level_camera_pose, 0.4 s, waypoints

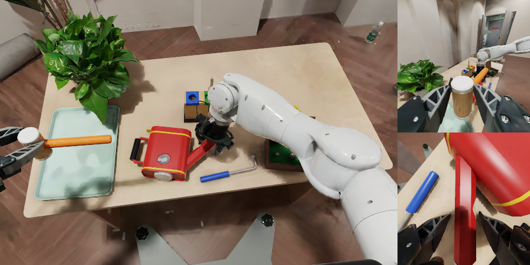R 34 793 385, -20 96 -17, -68 -1 73, 57. L -335 469 242, 69 32 66, 69 0 -72, 38. Camera 817, 0 88 48, 100 0 0
R508698346480596483432499573057 L416617311569532566569500428038

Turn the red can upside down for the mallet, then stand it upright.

R508698346480596483432499573000 L416617311569532566569500428000
